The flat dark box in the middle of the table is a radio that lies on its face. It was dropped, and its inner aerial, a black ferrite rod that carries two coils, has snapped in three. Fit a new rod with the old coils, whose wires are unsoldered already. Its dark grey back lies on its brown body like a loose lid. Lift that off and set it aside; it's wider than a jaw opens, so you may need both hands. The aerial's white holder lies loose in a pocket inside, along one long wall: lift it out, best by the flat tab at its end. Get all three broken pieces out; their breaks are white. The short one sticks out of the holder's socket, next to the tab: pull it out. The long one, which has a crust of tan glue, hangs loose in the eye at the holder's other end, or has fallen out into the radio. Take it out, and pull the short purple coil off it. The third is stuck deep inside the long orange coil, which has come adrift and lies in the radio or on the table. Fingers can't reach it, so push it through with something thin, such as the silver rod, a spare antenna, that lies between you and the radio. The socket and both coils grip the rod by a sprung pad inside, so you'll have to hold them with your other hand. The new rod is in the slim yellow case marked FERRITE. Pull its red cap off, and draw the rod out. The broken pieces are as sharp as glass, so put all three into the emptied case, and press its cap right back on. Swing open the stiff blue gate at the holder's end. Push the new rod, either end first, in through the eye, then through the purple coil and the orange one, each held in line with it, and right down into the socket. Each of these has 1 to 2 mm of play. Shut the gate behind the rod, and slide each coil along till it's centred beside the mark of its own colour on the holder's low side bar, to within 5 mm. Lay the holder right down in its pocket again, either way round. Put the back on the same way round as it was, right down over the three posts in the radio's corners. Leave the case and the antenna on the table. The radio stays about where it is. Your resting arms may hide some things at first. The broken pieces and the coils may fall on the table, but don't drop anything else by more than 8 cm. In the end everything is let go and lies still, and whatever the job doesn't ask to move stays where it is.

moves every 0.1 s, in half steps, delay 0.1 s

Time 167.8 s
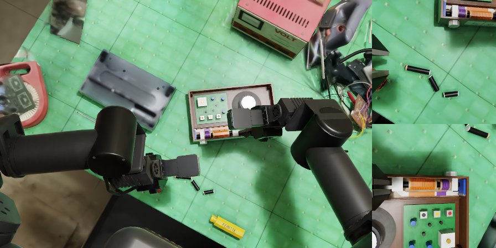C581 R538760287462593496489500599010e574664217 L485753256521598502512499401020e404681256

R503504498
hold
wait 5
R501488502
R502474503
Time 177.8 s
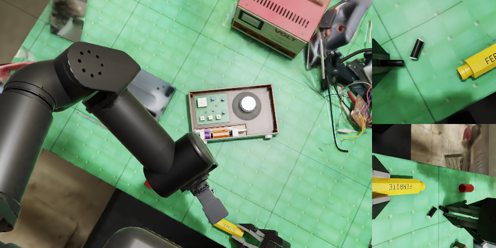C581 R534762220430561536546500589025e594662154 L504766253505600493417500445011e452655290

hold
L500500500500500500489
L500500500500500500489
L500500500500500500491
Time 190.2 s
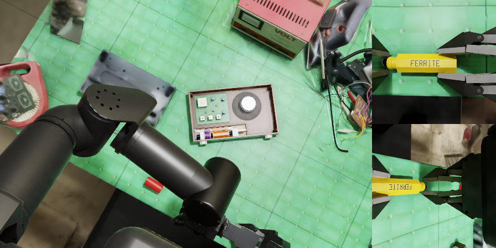C581 R534762220430561536546500589025e594662154 L513763230507600496454500411019e458671275

L450482554500494500500
L427484578500492500500
L413486598502492499505
L409486598502492499505
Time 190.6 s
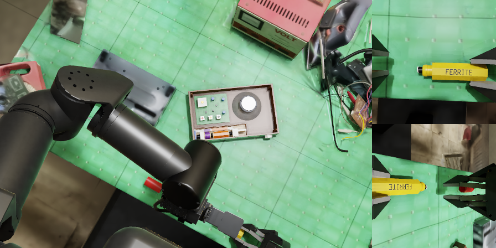C581 R534762220430561536546500589025e594662154 L502760240508600496457499410020e446667283

L411488595503492501500
L416492587503492501500
L442510563501494502500
L463528540
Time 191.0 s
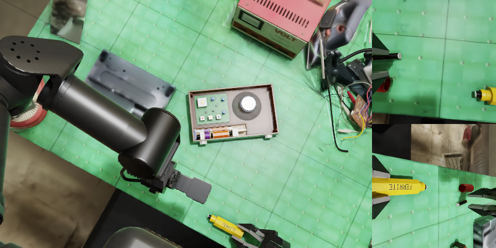C581 R534762220430561536546500589025e594662154 L486758256508600496461500408023e429658291

L483520519
L489508509
L500500504
L500500504
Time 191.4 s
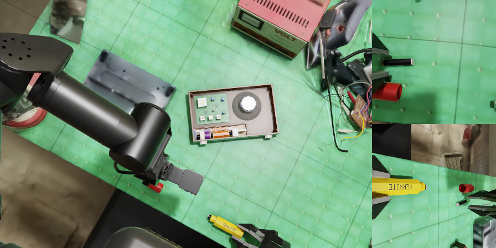C581 R534762220430561536546500589025e594662154 L483761259508600496461500408023e426656291

L500500504
L500500504
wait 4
L500514500500496500500
L501526497500492500500
L500524493500494500500
L501516490
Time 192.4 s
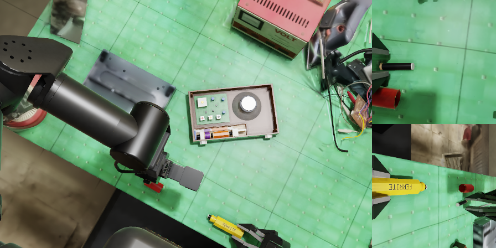C581 R534762220430561536546500589025e594662154 L483764260508600497465500406023e426657291

L503508494
L501502495
L501500495500500500487
L500500496500500500487
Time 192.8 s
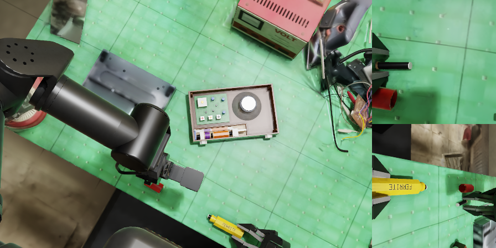C581 R534762220430561536546500589025e594662154 L483765260508600498465500406022e426658290

L500502496498500501491
L500502496
hold
hold
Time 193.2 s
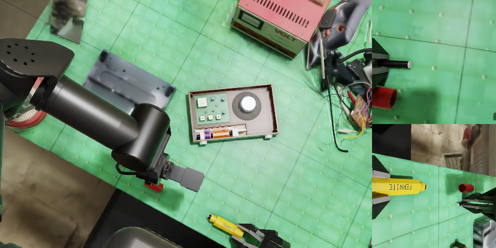C581 R534762220430561536546500589025e594662154 L483766260508600497466500406012e426659290

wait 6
L500500500500500500488
L500500500500500500488
L500500500500500500490
L500500500500500500490
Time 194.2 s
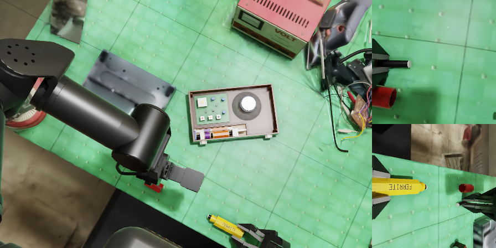C581 R534762220430561536546500589025e594662154 L483766259508600497466500406011e426659290

L500500500500500500490
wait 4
L507476492
L513452486
L541456458501508497490
L561474437501512497490
L578492407498516497490
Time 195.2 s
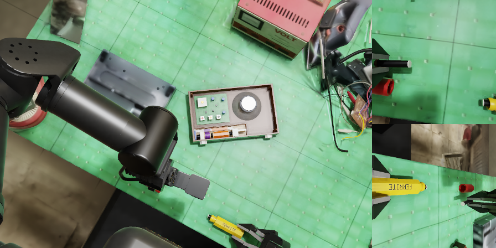C581 R534762220430561536546500589025e594662154 L487759254507600497463500407011e430660289

L581504403499516498490
L563520420498512501490
L544534445497506499490
L525528472
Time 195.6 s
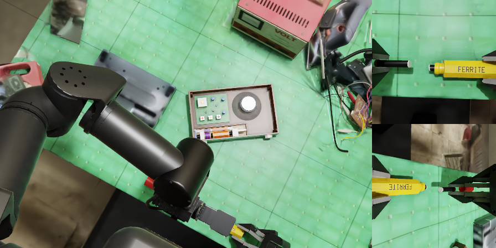C581 R534762220430561536546500589025e594662154 L501761238507600496455500411011e446668283

L519514480
L512506493
L505502497
hold
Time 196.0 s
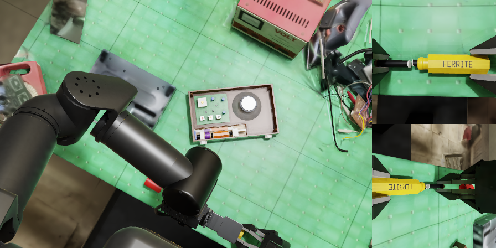C581 R534762220430561536546500589025e594662154 L504764235507600496454499411011e451670280

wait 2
L507500496
L512500493
L516500491503500501490
L515500494
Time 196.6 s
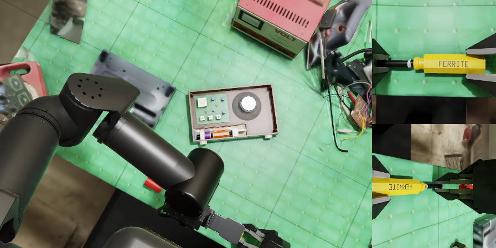C581 R534762220430561536546500589025e594662154 L506764234507600496455500411011e452670279

L517500490
L517498490
L519498489
L522500490e523494496
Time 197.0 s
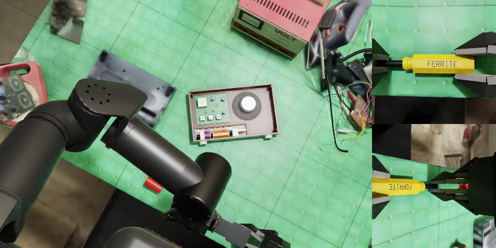C581 R534762220430561536546500589025e594662154 L509764232507600497455500411011e455671277

L522500490e525494495
L521498493
L511498496
L508498498
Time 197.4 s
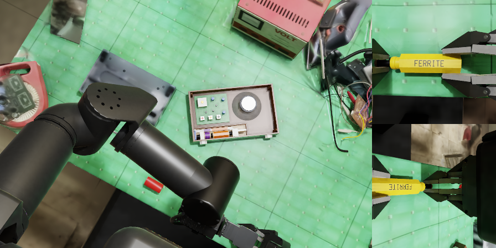C581 R534762220430561536546500589025e594662154 L512764230506600497455500411011e459671275

L508498498499500498514
L508498498499500498510
L506498499499500498508
hold
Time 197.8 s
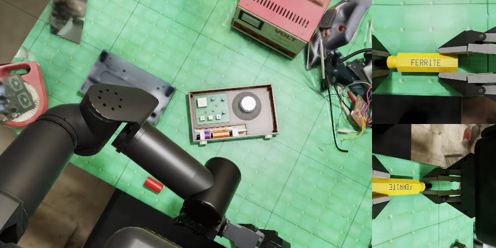C581 R534762220430561536546500589025e594662154 L513764230507600496455500411019e460671275

hold
hold
L484490509498500497500
L469480518496500493500
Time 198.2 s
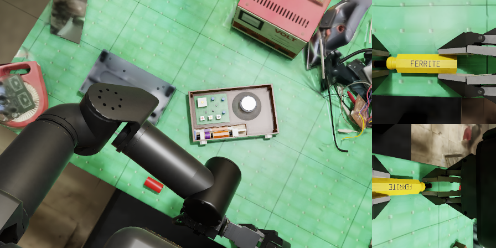C581 R534762220430561536546500589025e594662154 L513763230508600496454500411020e457670276

L428482543492500482512
L398484559486502471512
L366486572483502470517
L364482573482500469511
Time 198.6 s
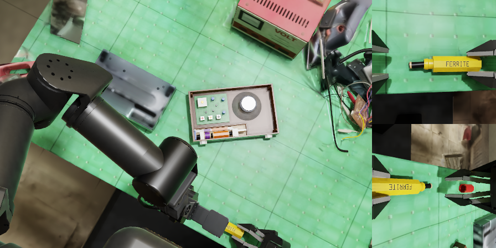C581 R534762220430561536546500589025e594662154 L500759238525596487453501412031e434663286

L370484570485500474507e300414492
L378488565487498477500e327426463
L426496536490496487500
L463506519
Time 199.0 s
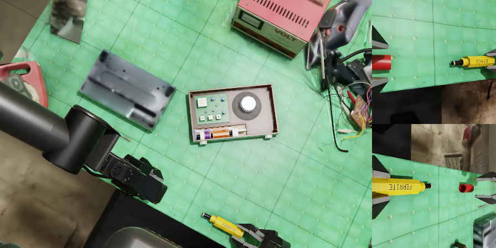C581 R534762220430561536546500589025e594662154 L479756249544587476451501413039e400648287

hold
hold
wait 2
L504520500
L510540497
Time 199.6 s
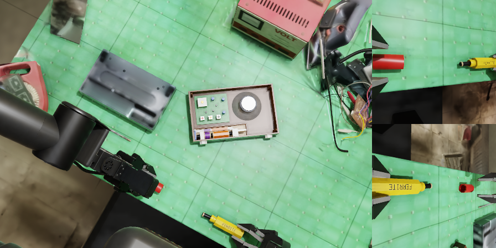C581 R534762220430561536546500589025e594662154 L476757251544587476452500412039e397647286

L511540491
L508532491
L506518494
L502506496
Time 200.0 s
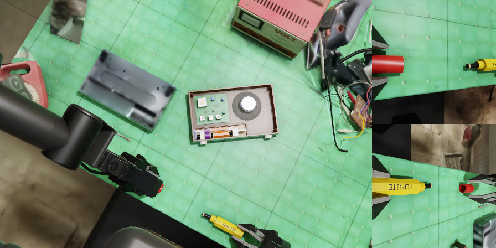C581 R534762220430561536546500589025e594662154 L478763251544587476452500412039e401651286

L502500496500498500461
L502500496500498500461
L501500495498500501473
L501500497498500501476
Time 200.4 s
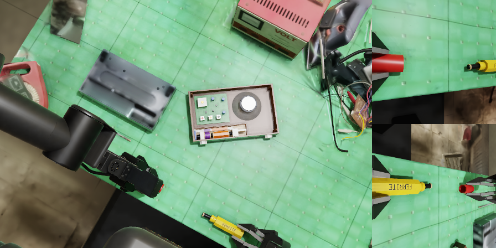C581 R534762220430561536546500589025e594662154 L478764251544587477453500412025e402651286

L502500499500500500476
L502500499500500500476
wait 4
R500496500 L518490487
R500492500 L539480475
R502492499 L581482452
